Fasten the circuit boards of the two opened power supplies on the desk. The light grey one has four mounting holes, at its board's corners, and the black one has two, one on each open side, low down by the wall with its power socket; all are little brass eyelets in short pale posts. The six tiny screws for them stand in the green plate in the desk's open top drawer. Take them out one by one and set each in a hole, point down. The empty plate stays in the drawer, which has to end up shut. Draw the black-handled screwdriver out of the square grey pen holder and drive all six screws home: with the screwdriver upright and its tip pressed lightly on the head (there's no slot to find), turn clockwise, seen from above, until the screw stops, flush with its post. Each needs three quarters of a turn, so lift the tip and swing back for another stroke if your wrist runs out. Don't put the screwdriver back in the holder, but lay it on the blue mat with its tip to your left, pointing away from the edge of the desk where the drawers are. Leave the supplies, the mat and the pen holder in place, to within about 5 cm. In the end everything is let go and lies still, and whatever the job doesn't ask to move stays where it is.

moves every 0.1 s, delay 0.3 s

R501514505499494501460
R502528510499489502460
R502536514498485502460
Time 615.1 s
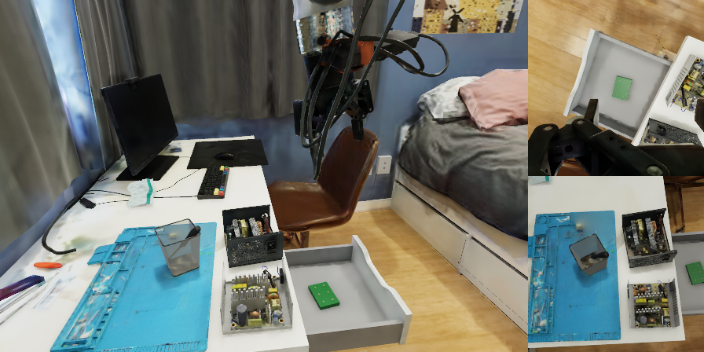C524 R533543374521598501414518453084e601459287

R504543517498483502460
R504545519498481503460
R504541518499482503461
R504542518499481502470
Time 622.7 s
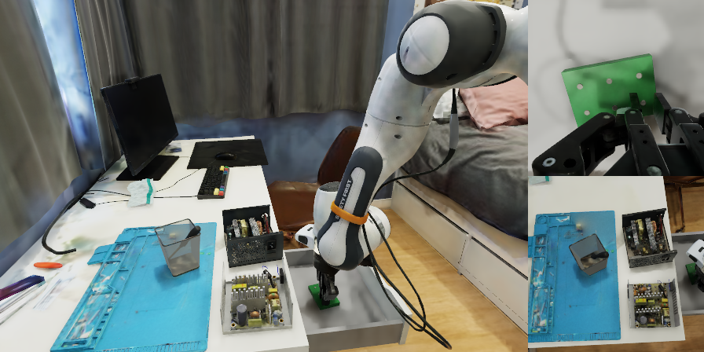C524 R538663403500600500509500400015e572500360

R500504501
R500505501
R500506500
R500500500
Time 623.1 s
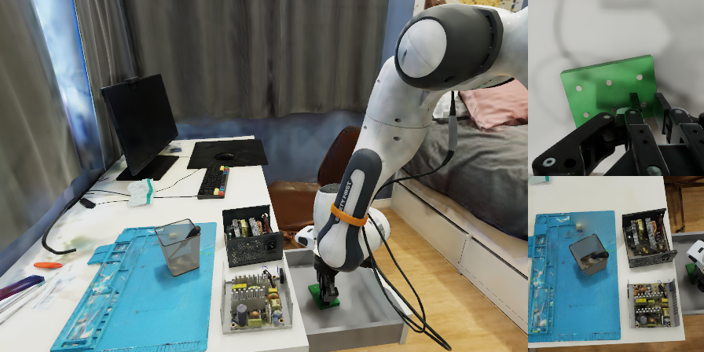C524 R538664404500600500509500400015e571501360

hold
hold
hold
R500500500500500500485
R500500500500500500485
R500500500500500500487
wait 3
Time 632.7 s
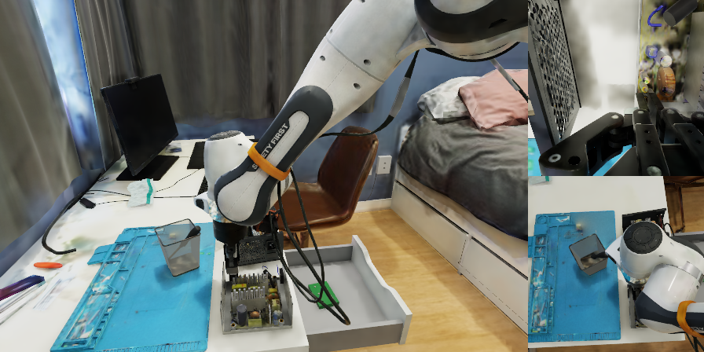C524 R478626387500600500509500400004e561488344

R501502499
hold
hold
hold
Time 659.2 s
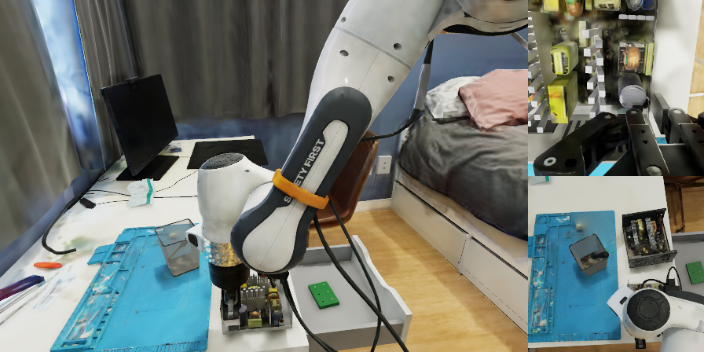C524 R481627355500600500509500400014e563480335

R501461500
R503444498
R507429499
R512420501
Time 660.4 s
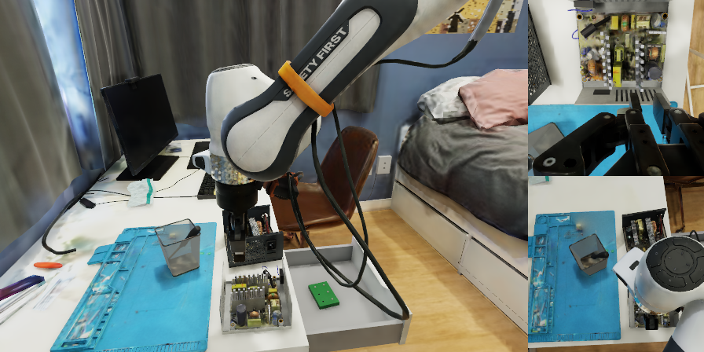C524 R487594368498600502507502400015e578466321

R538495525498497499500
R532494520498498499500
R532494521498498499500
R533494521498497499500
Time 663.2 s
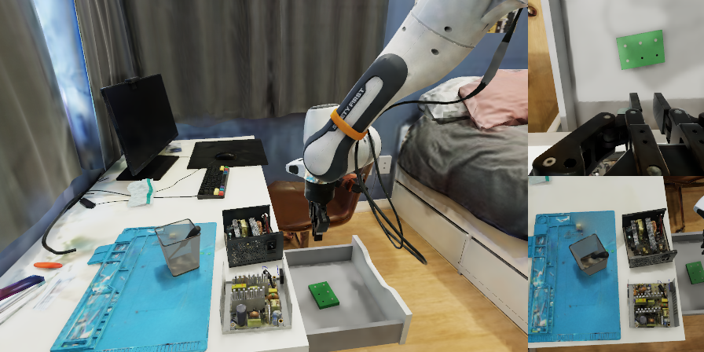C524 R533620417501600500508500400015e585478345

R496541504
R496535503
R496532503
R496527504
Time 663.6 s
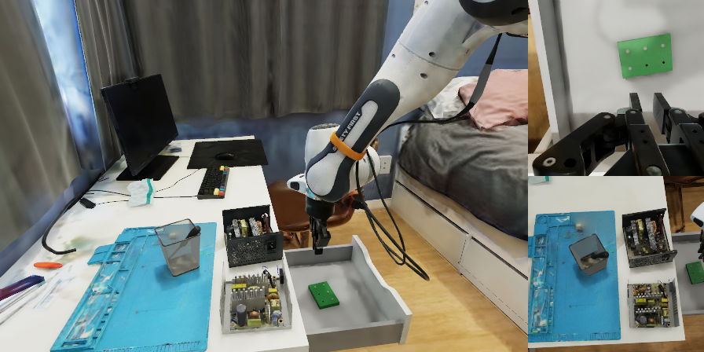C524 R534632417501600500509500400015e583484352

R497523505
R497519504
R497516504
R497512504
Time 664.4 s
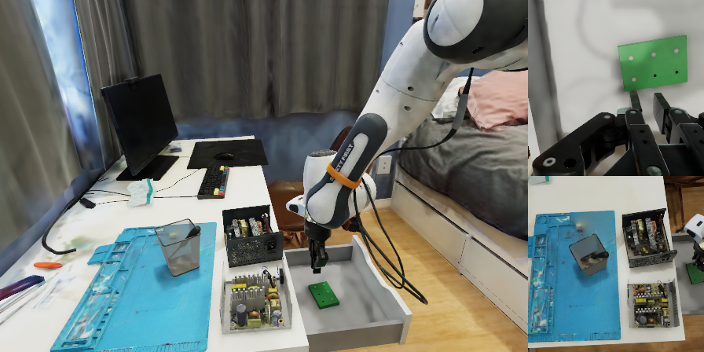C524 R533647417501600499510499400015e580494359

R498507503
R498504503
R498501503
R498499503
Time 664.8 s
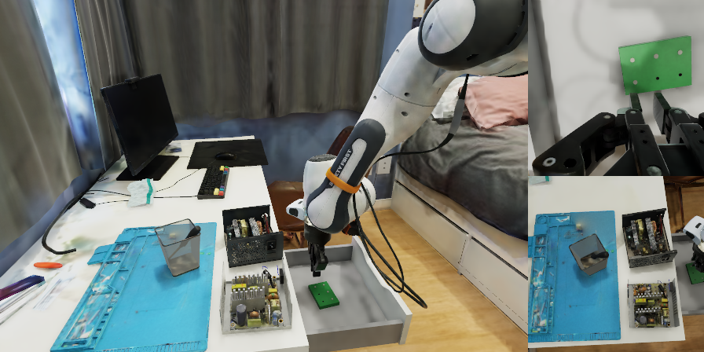C524 R533650417501600499510499400015e579496360

R498498503
R498498502
hold
hold
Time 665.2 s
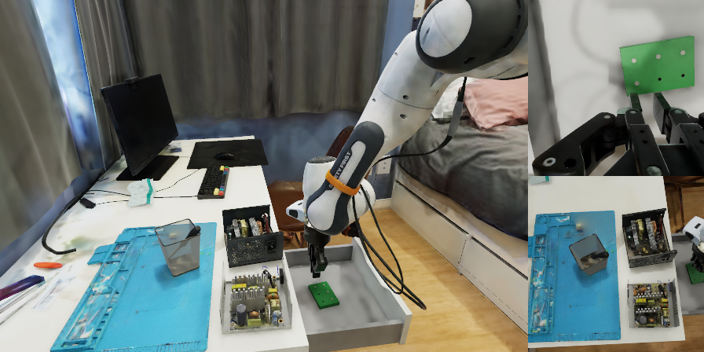C524 R533651417500600499509499400015e579497361

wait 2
R500511498
R500519498
R500523498
R500524500
R500522502
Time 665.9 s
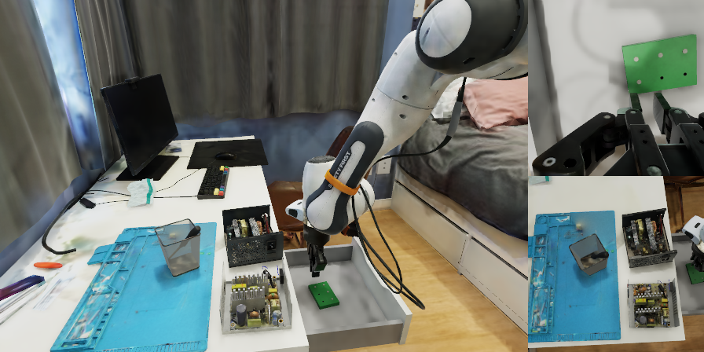C524 R533651418500600500509500400015e579497361

R499518503
R499515504
R499512504
R500510504
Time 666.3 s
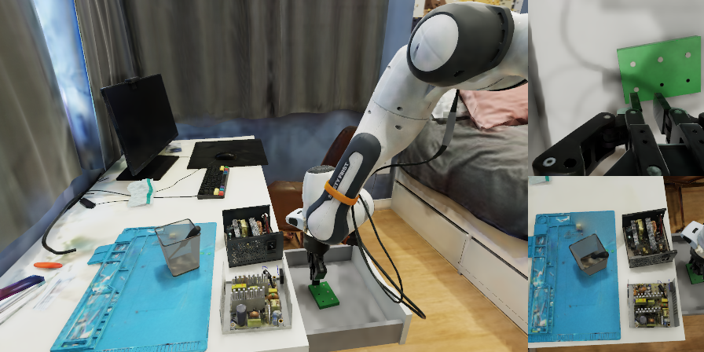C524 R533658416500600499509499400015e577502363

R500509503
R500507503
R500506503
R500505503
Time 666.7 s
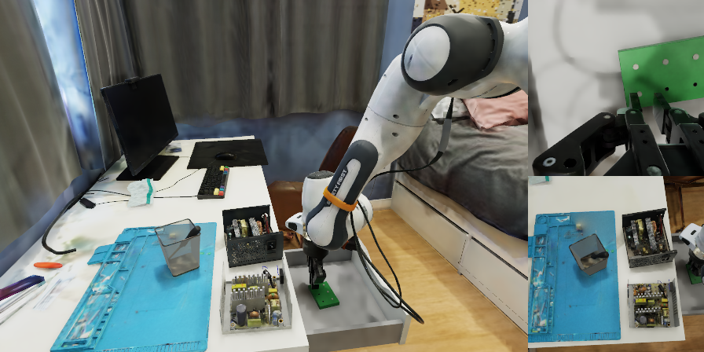C524 R533661417500600499509499400015e576504365

R500504503
R500504503
R501503502
R501503502
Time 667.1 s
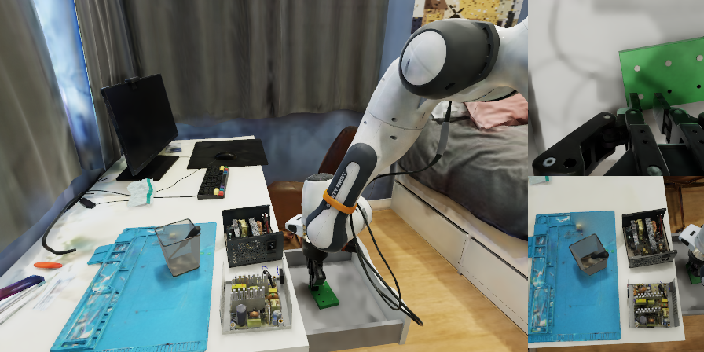C524 R533663417500600499509499400015e576506365

R501502502
R501502502
R500501502
R500501502
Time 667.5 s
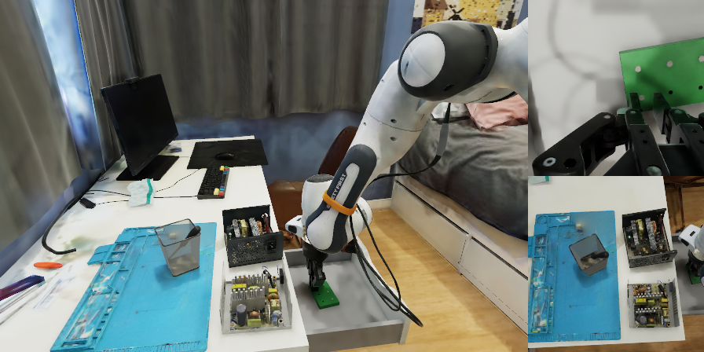C524 R533664417500600499509499400015e576506365

R500501502
hold
hold
hold
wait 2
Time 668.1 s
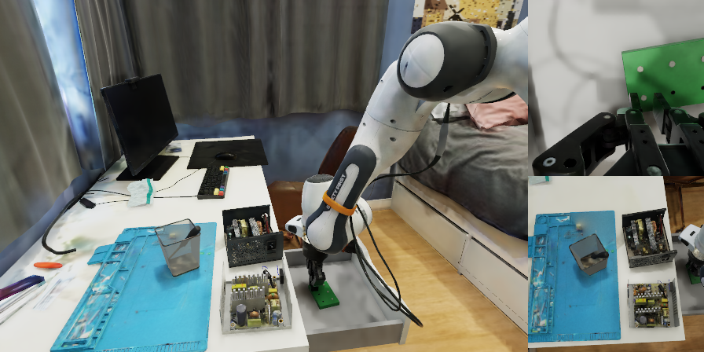C524 R533664417500600499509499400015e575506365

R501501500500500501486
R501502500500500501486
R501502499500500500488
R501501498
R501501498
R501501498
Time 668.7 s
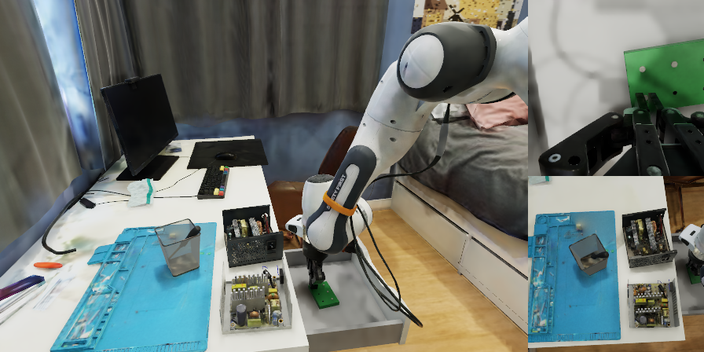C524 R533664418500600500509500400004e576506365

R501501498
R501501498
R501501498
R501501498
R501500497
R502499496
R502496496
R502493496
R502482496
R502471496
R502449497
R501429497
R503413496
R505428493
R508427490
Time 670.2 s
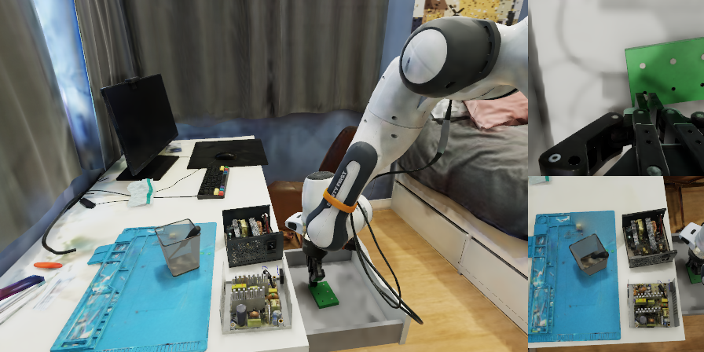C524 R532660419500600501509501400004e576503364

R508427487
R507421486
R506415485
R506412482
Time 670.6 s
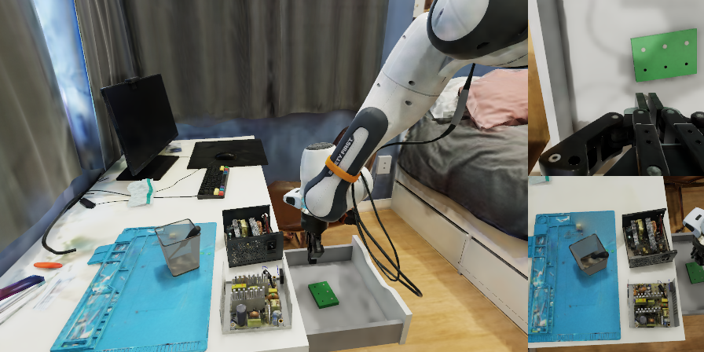C524 R531641421500600502508502400004e581491357

R502415471498498500497
R499419462498498500497
R495436452498497500497
R494450447498497500497
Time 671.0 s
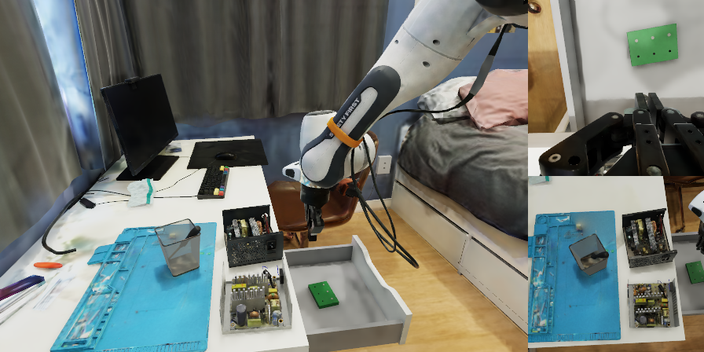C524 R530620420500600502507502400004e585480348

R494463446498497499497
R493474445498498499497
R491481445
R489485444
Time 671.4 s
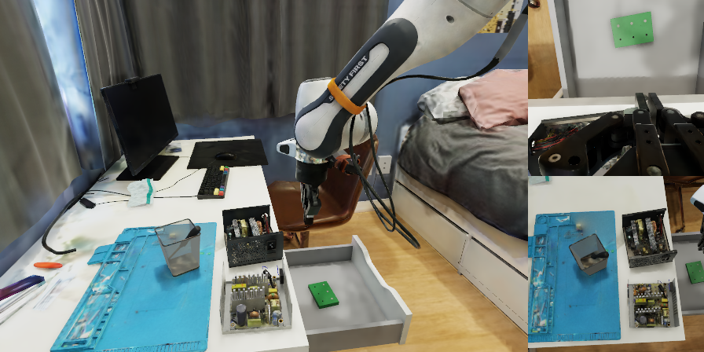C524 R525603411499600502507502400004e587470335

R488489444
R488491444
R488492446
R488493447
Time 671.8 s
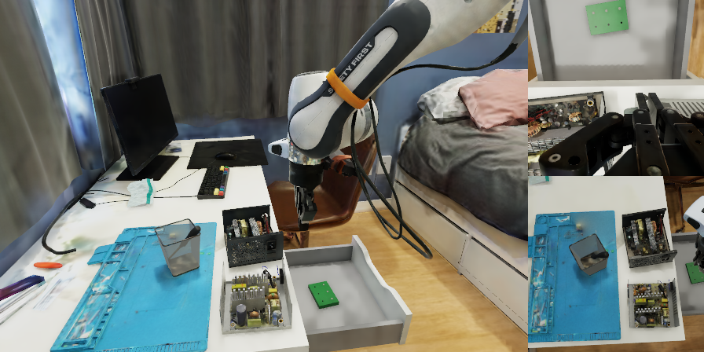C524 R520600397499600500509500400004e587466326

R487493449
R487494450
R487496450
R487497451
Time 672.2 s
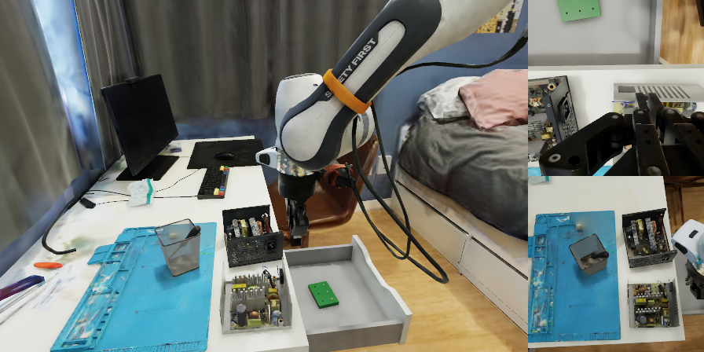C524 R514600383500600499509499400004e586464320

R489498455
R494497465
R498503475
R501507482
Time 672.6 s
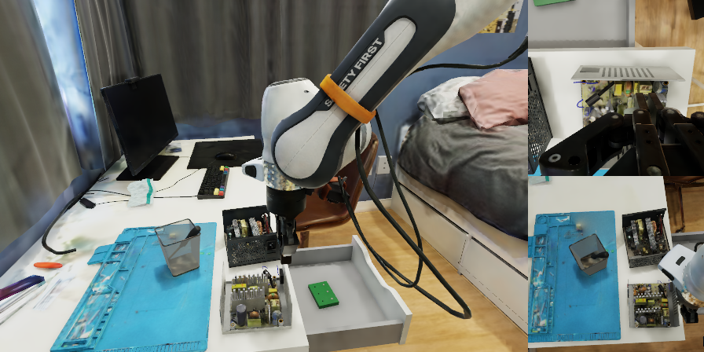C524 R508601369500600499509499400004e584463316

R502510486
R501511488
R500511489
R500510490
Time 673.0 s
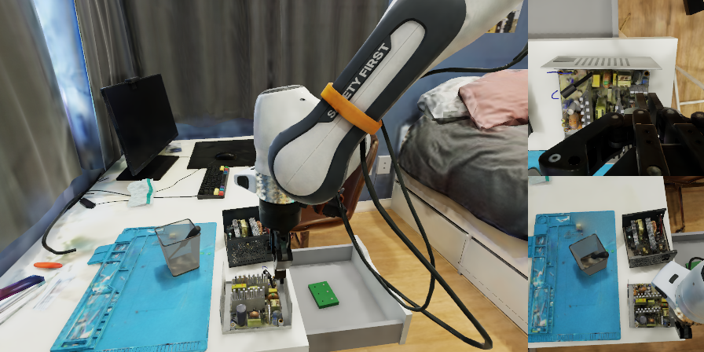C524 R505602362500600499509499400004e584463315

R500509491
R500508492
R500507492
R501506493
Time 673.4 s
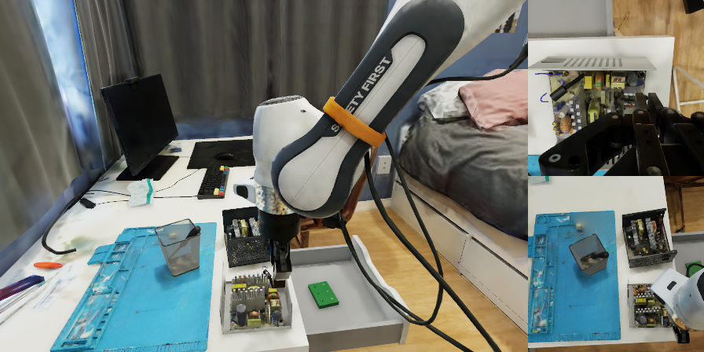C524 R504606359500600499508499400004e582464316

R502503494
R503501496
R503499497
R503498497
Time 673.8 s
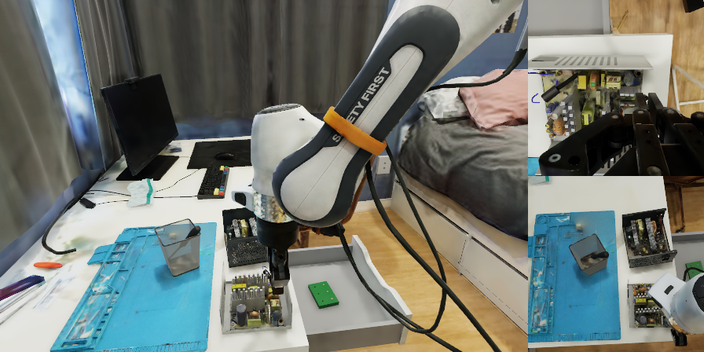C524 R504608358500600499508499400004e581465318

R503498497
R503498497
R504498498
R504497499
R503497500
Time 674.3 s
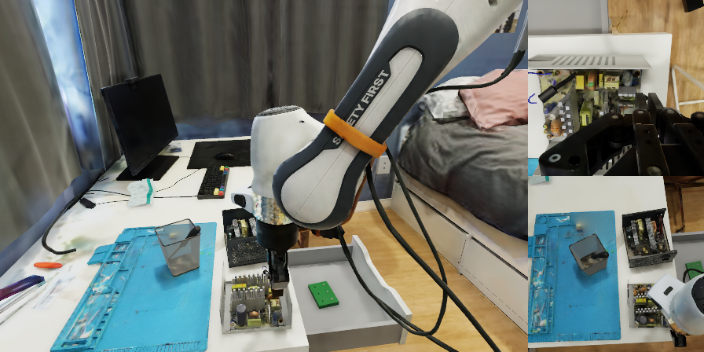C524 R504609357500600499508499400004e581465319

R502496500
R502497500
R501498500
hold
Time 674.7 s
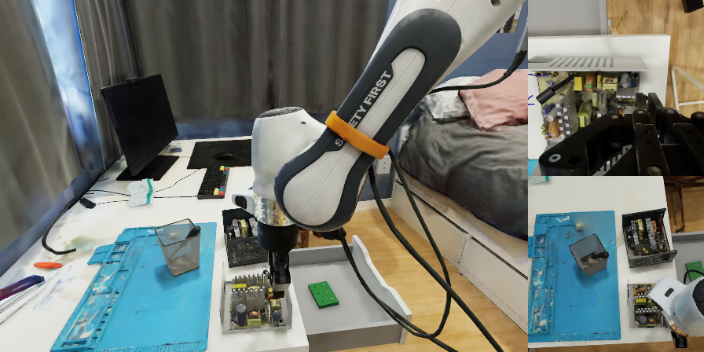C524 R504609357500600499508499400004e581465318

hold
hold
hold
R499508499
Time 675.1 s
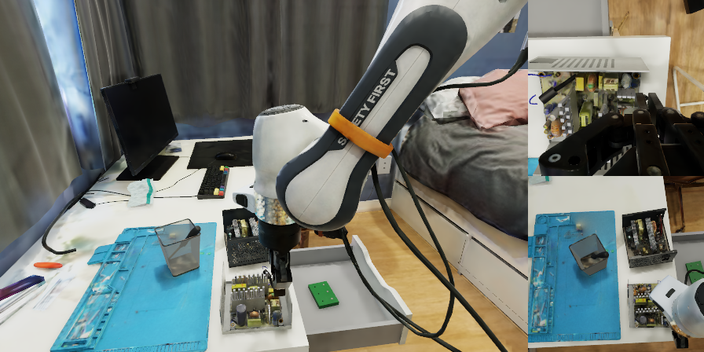C524 R505608357500600500509500400004e582464317

R498516499
R497525499
R496532500
R496528500
R496528501
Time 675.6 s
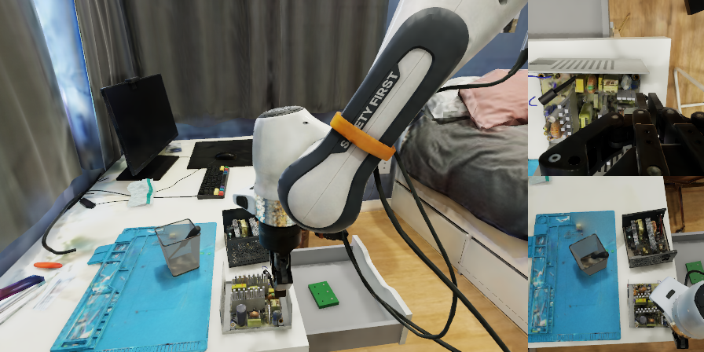C524 R505609357500600501509501400004e581465318

R495525502
R494522503
R493519503
R493517504
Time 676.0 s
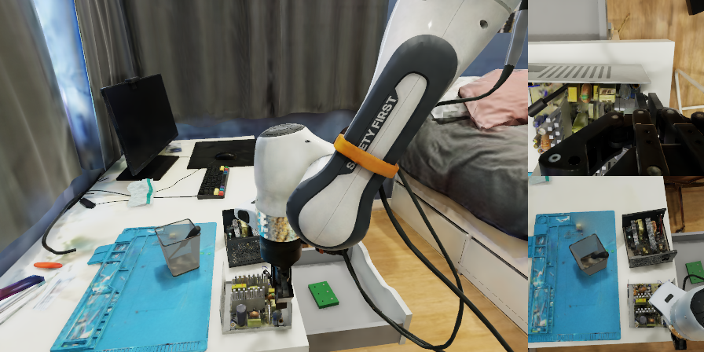C524 R505616356500600501509501400004e579467323

R493516504
R493516504
R494515504
R494514504
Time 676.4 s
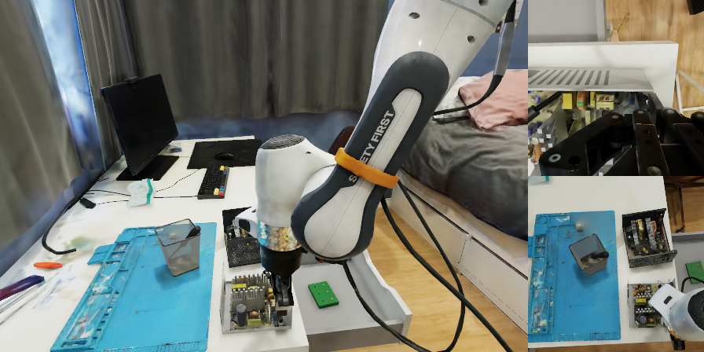C524 R505620356500600501509501400004e577469326

R494514504
R494511504
R494509504
R495507505
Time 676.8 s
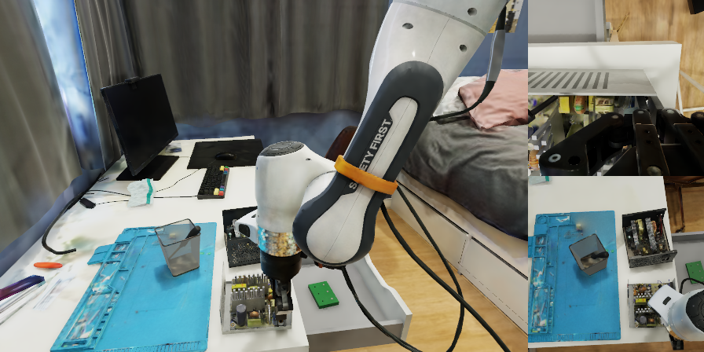C524 R505623356500600501509501400004e576470328

R495507505
R495506505
R496506503
R497505502
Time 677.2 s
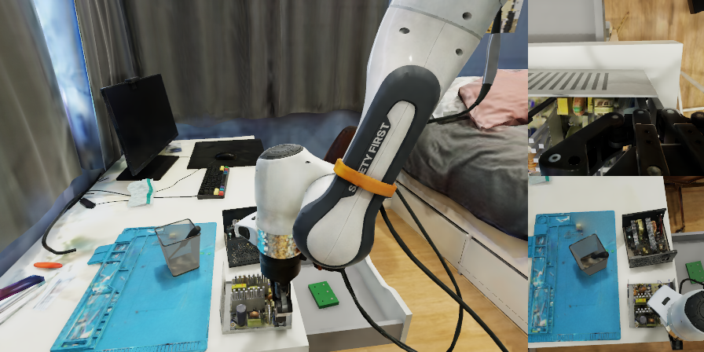C524 R505624356500600500508500400004e575471329

R498503501
hold
hold
hold
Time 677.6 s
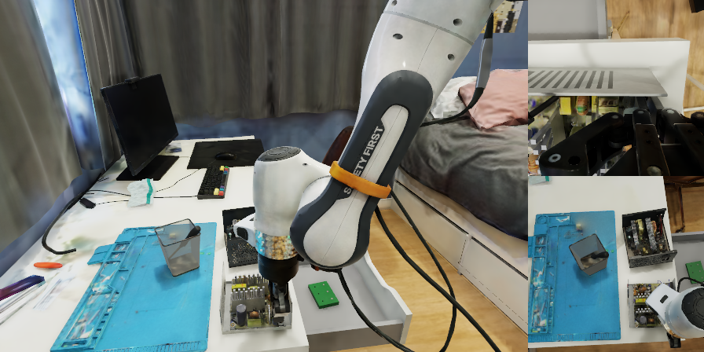C524 R504626357500600500508500400004e574472331

hold
R501498500
R501498500
R501498500
R501498500
R501498500
R501498500
R501498500
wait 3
R502500499
R502500498
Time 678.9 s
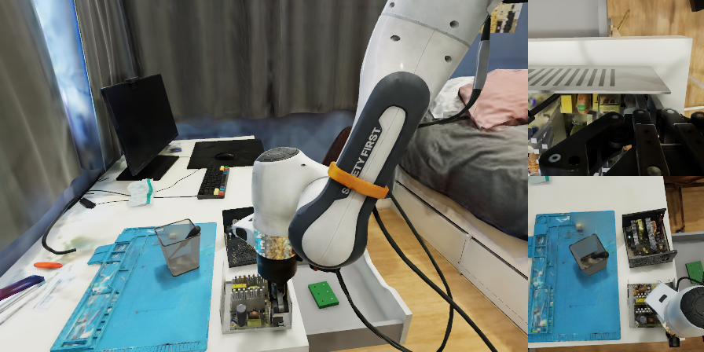C524 R503626357500600500509500400004e574473331

R502500498
R502500499
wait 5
R501502499
R502503499
R501504499
R500504500
R500505500
R499506501
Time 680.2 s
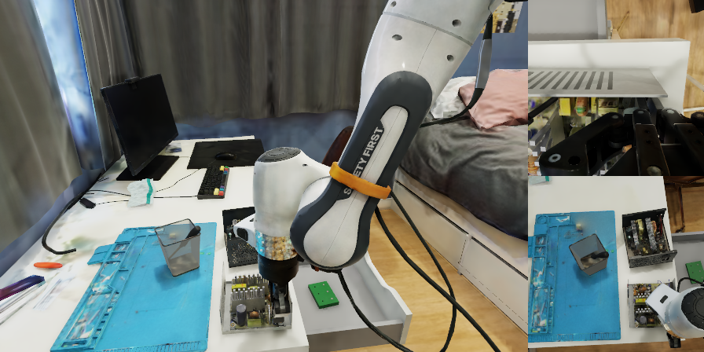C524 R504626357500600500508500400004e574472331

R499505501
R498505501
R498505501
R498505501
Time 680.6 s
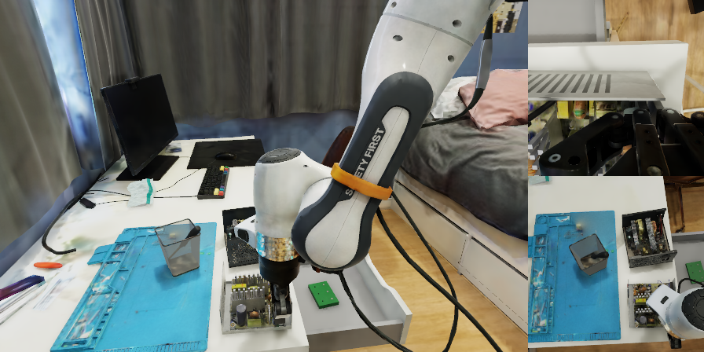C524 R505626356500600500508500400004e574472331

R498505501
R497505501
R497504500
R498504500
R498504500
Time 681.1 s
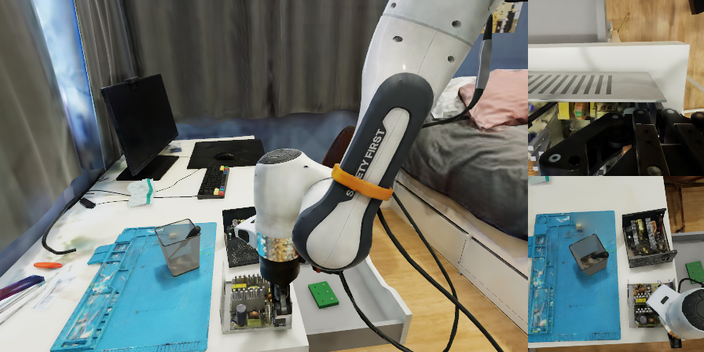C524 R505626357500600500508500400004e574472331

R499503500
R500502499
hold
hold
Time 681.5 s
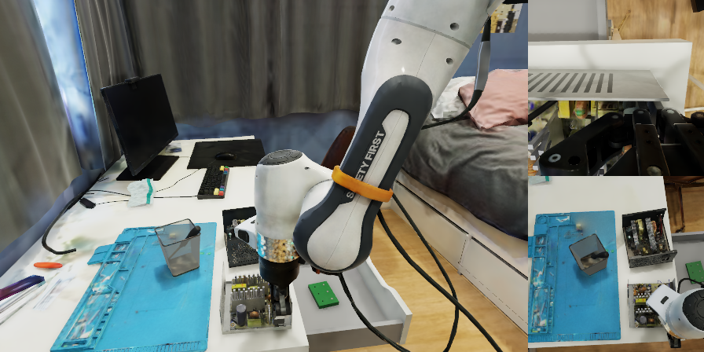C524 R504627357499600500508500400004e573473331

hold
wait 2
R500499499500500499514
R500499499500500499511
R500497499500500499510
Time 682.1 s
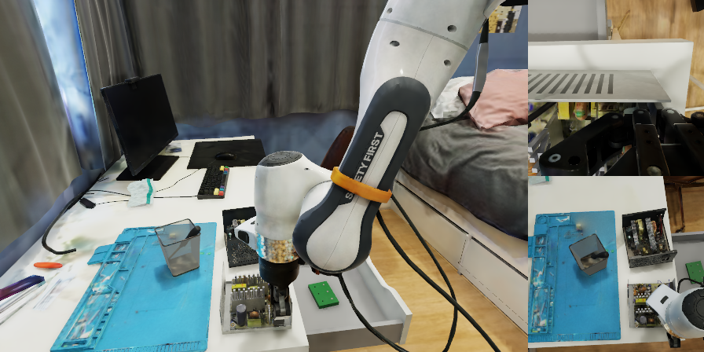C524 R504627357499600500508500400004e573473332

R501496500
R501487501
R501479501
R501461501
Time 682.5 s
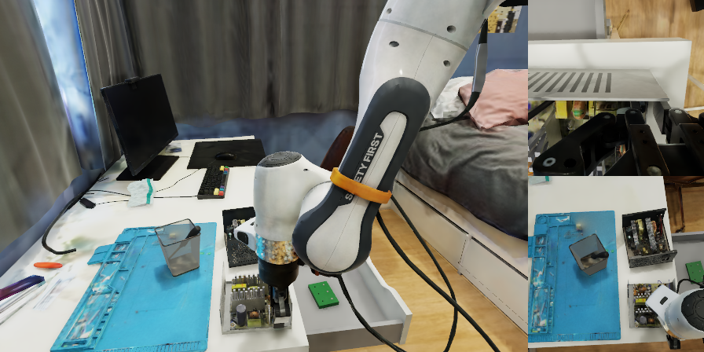C524 R504627356499600500508500400015e573473332

R503444503
R506429506
R510422507
R521423516
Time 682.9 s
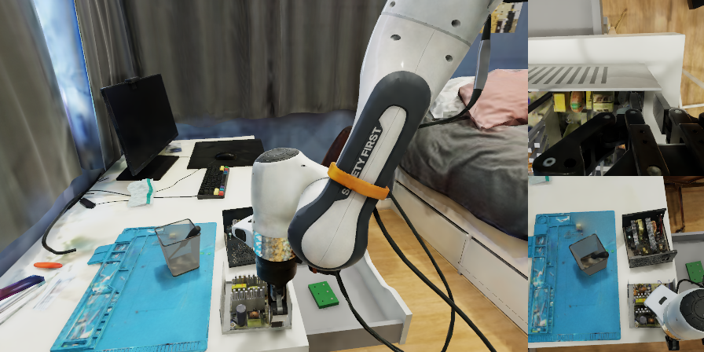C524 R502624355499600499507499400015e574471329

R530427524502497499500
R538447532
R542465536
R542480536
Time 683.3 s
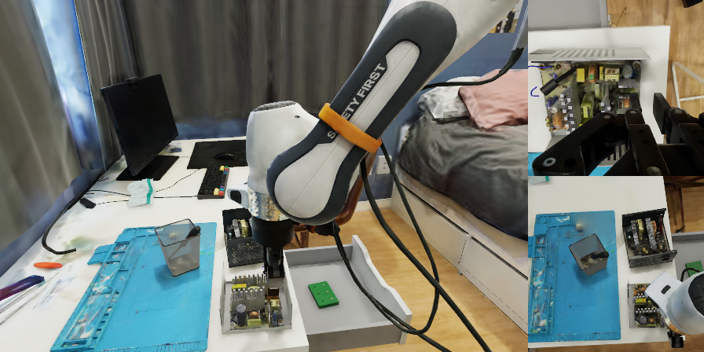C524 R501607357499600499506499400015e581465318

R542490535
R540494534
R538495534
R537496534
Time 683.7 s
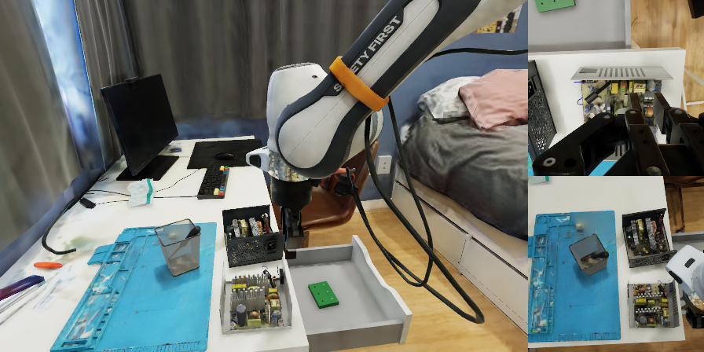C524 R510594368500600501507501400015e587461308

R535498534
R534499535
R532504536
R530509538
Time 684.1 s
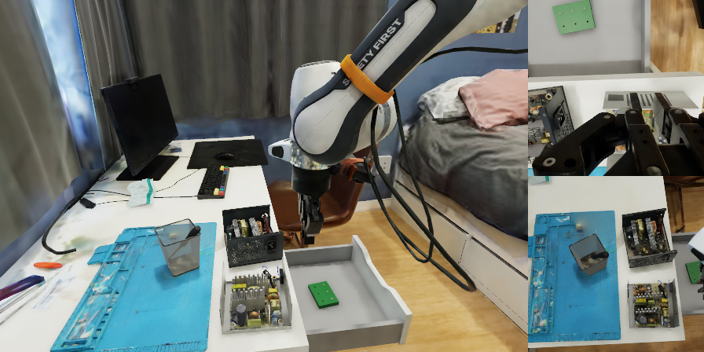C524 R522594381500600501506501400015e589461310

R529513539499497500500
R525522537499497501500
R521528535499497501500
R519533533500497502500
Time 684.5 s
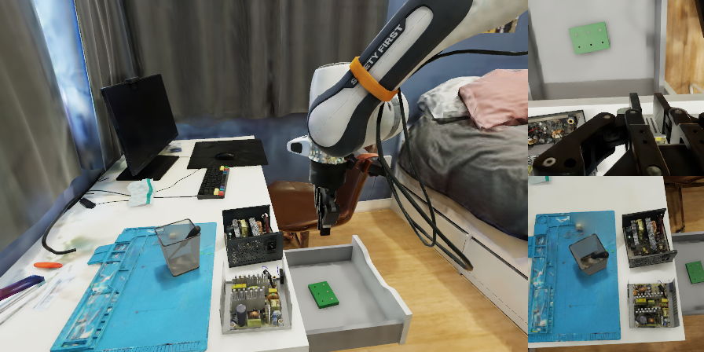C524 R532596391501600500506500400015e590462314

R514538528500497502500
R511542524500497502500
R508544521500497502500
R505545517
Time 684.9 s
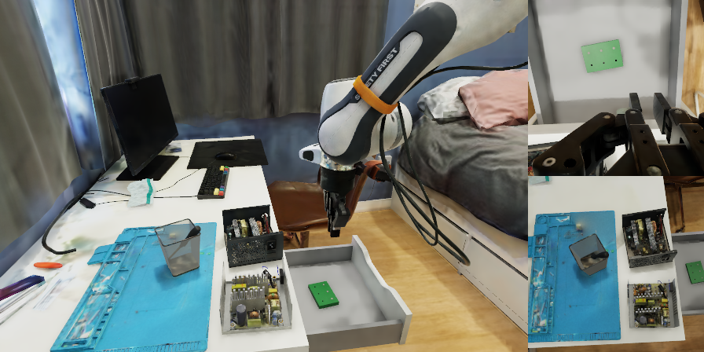C524 R540605399501600500506500400015e590465324

R502546514
R500546512
R498546510
R496547508
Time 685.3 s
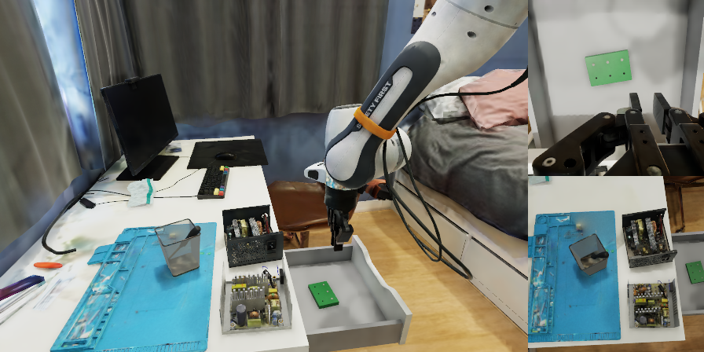C524 R543617403501600499508499400015e589470335

R495544508
R495532508
R495526509
R495520510
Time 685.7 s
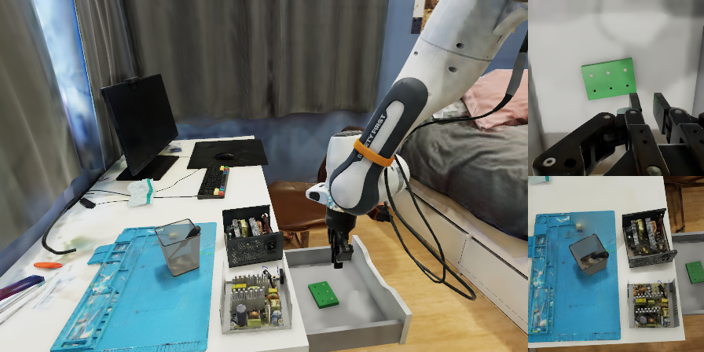C524 R544633404500600498509498400015e587478347

R496517509
R496515509
R496513508
R497510508
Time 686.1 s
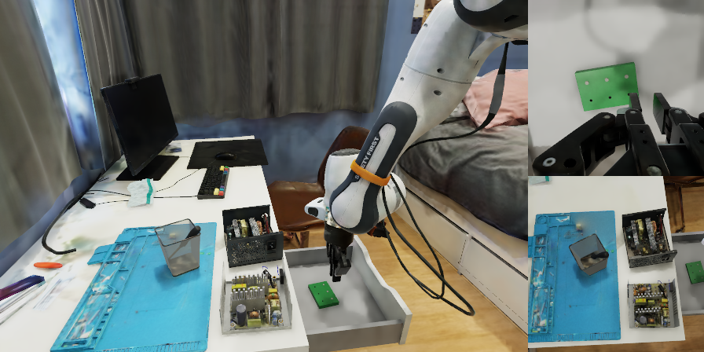C524 R544643404500600498509498400015e584485353

R497508508
R497506508
R497505508
R497505508
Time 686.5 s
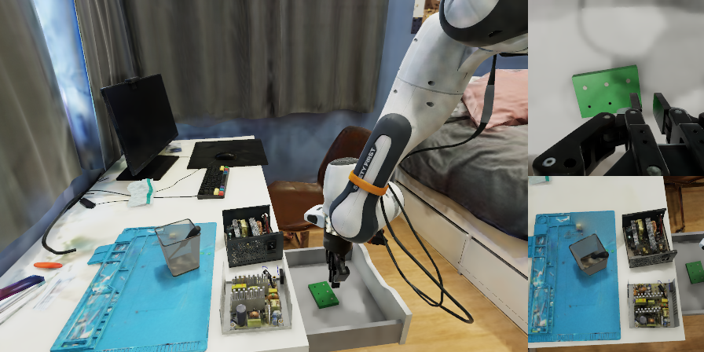C524 R544648404500600498509498400015e582488356

R497502508
R497500508
R497497508
R497496508
